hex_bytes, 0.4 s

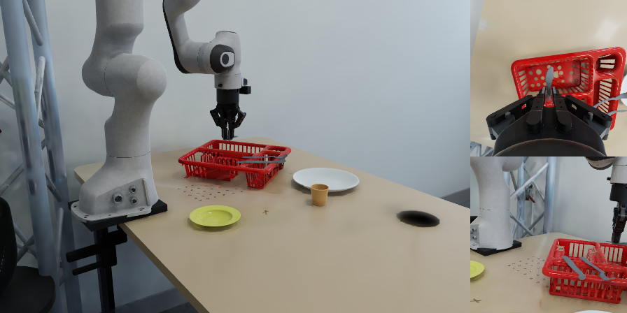R -25 368 1476, -1 100 -2, 87 0 -50, 13. Camera 480, 0 29 96, 100 0 0

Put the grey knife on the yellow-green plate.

8028027FB8047F87FFFFB
